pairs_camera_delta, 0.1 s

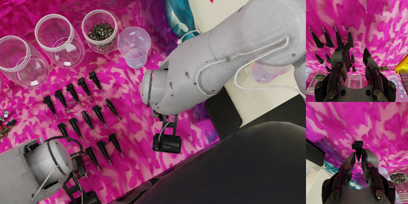R 30 18 1016, 0 19 98, -99 -10 2, 13. L -213 172 956, 0 20 98, -87 48 -10, 25. Camera 1050, 0 -20 -98

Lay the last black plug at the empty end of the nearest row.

R: position x=-4 y=+5 z=-5 rotation rx=-0.1 ry=+1.4 rz=+8.7 grip=-13 | L: position x=-19 y=+3 z=-25 rotation rx=+0.2 ry=-0.2 rz=-0.2 grip=+3
